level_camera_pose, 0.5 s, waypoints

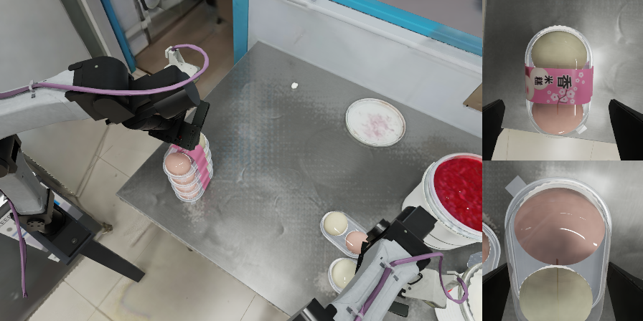R 277 728 103, 31 93 -20, -39 -6 -92, 77. L -138 564 393, 25 79 56, 91 1 -42, 87. Camera 823, 0 87 49, 100 0 0
R569682276531593480461494408077 L466641348525579556591501458087

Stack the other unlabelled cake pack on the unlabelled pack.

R572677295532591474439499421072
